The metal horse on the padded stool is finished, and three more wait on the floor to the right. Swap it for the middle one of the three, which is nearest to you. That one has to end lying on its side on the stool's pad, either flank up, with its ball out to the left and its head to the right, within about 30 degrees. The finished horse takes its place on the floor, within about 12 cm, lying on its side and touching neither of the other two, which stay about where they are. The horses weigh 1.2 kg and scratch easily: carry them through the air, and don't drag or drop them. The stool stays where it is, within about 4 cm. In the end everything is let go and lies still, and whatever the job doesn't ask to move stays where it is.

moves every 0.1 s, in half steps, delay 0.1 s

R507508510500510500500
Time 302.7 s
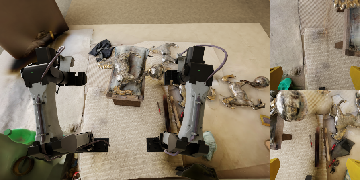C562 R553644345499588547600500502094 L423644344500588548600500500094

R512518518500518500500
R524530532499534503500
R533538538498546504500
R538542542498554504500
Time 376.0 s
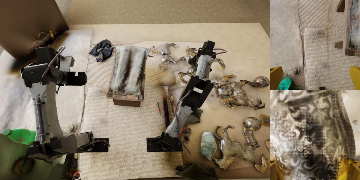C562 R610690394531589532565505424085 L423644344500588548600500500094

R517634479483500511490
R521640481486500512490
R511624478485498513490
R506630474482498512490
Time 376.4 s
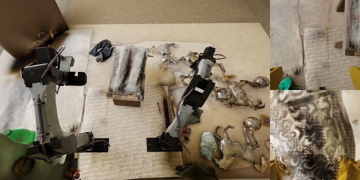C562 R616700394532590531562505422085 L423644344500588548600500500094

R506634477485498510490
R509644482487498509490
R503652476483498511490
R497650471482498512490
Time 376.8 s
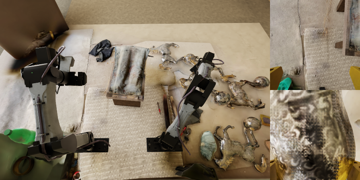C562 R619711394532590531561505421085 L423644344500588548600500500094

R491638470485498513490
R490620471486496512490
R488602475488496511490
R489592476488496511490
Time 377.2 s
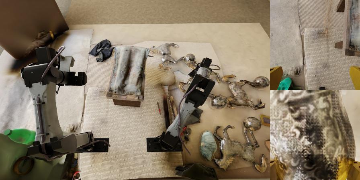C562 R621724393531591528560504420085 L423644344500588548600500500094

R486588476488496511490
R485588474488496511490
R485588474488496511490
R485586474488496511490
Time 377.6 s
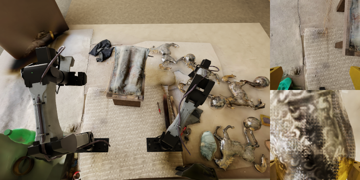C562 R622727394531590529560505420085 L423644344500588548600500500094

R484588472486496512490
R482588471486496512490
R484580472488496511490
R485570474490496510490
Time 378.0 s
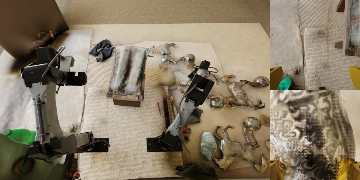C562 R622731394531591528560504420085 L423644344500588548600500500094

R485564474490496510490
R482564474490494510490
R482564474488494511490
R482564471488496511490
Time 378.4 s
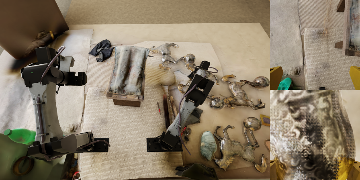C562 R622731394531591528560504420085 L423644344500588548600500500094

R482564471488496511490
R481564472488496511490
R482564471488496511490
R481564472488496511490
R481564472488496511490
R481564472488496511490
R481564472488496511490
R481564472488496511490
R482560474490496510490
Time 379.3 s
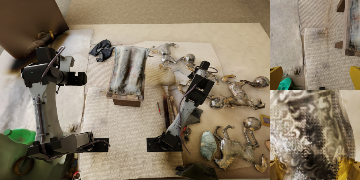C562 R622732393531591528560504420085 L423644344500588548600500500094

R485546479491498508490
R492522488
hold
R501494502
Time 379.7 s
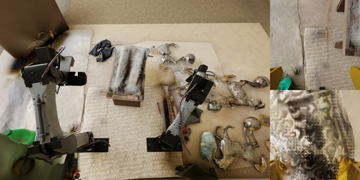C562 R619740390526594523561503421085 L423644344500588548600500500094

R501494502
R501494502
R501494502
R501494502
R501494502
R501494502
R501494502
R501494502
R501494502
R501494502
R501494502
R502500503
R502506503
R502510503
R504516502
R504522502
R502526499
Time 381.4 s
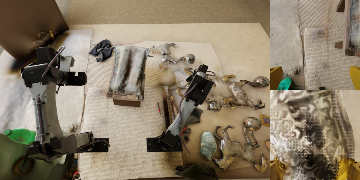C562 R620740391527593525561503421085 L423644344500588548600500500094

R499532498
R499538498
R499540498497500499490
R499540498
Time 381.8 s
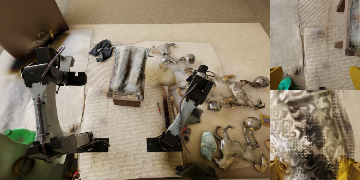C562 R621741391527593525561504421085 L423644344500588548600500500094

R498540497
R495538493
R494540492
R494542492494500502490
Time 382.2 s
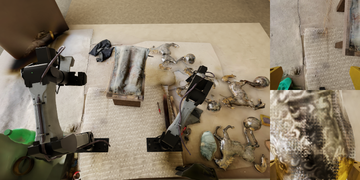C562 R621743392528592526561504421085 L423644344500588548600500500094

R493544490494500502490
R493546490494500502490
R494544492
R494542495
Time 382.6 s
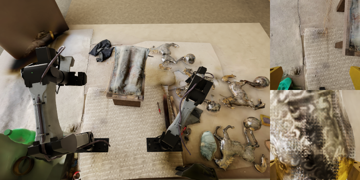C562 R621745392528592526561503421085 L423644344500588548600500500094

R492548491
R490552492496500505490
R488552493496500505490
R500500500500500500490
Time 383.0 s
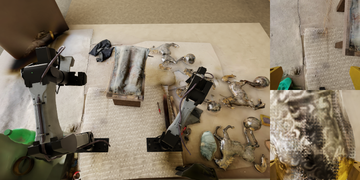C562 R622746391531592525561502421085 L423644344500588548600500500094

R500500500
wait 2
R490526492496500501490
R483550485491502501490
R474568476485500510490
R466582468479498519490
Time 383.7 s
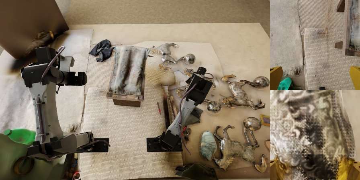C562 R623747391532592525561500421085 L423644344500588548600500500094

R466578472481498518490
R471564486491500516490
R470562489494502516490
R470562489494502516490
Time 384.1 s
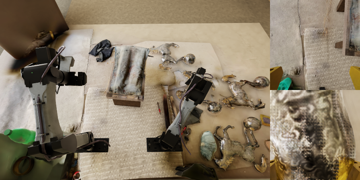C562 R622749389530593520562496422085 L423644344500588548600500500094

R470562489494502516490
R470562489494500516490
R469562487494500516490
R469562487494502516490
R487528502500504507490
R504494519507504500490
R502496518506504498514
R502498518506504501510
R501498516506504501509
R491510504502504506500
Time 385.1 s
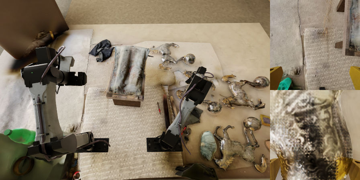C562 R624746391533592522562496421093 L423644344500588548600500500094

R483522497500504507500
R482526495498504508500
R471512486496502512500
R458498478496502515500
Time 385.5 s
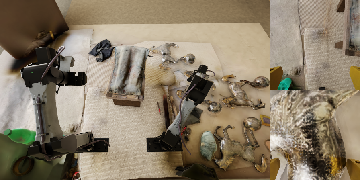C562 R627742393537590524561496421093 L423644344500588548600500500094

R443468466494502516500
R427454453491502518500
R436458435489508520500
R448466427489512520500
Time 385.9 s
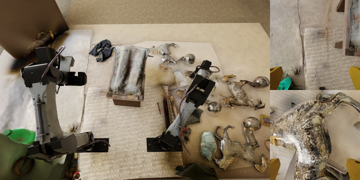C562 R626724391539588526560497420093 L423644344500588548600500500094

R474504419487518521500
R497536415487522521500
R516562407486528522500
R519572397483530524500
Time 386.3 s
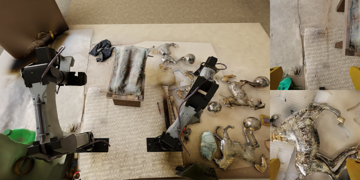C562 R627710384542587525555498416093 L423644344500588548600500500094

R518568403484530523500
R516560409487528521500
R495562433490520521500
R491564431489520522500
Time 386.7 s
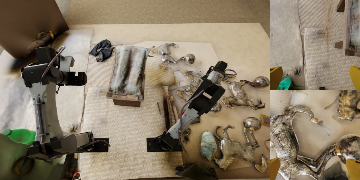C562 R638709371545587517542496409093 L423644344500588548600500500094

R493564425489522522500
R502562414490526524500
R493564430490520524500
R493566430491522523500
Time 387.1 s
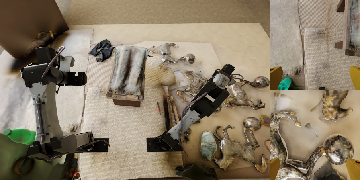C562 R644707362547588512533495406093 L423644344500588548600500500094

R492566428491522523500
R495564419491526523500
R488568433491522523500
R489570430491522523500
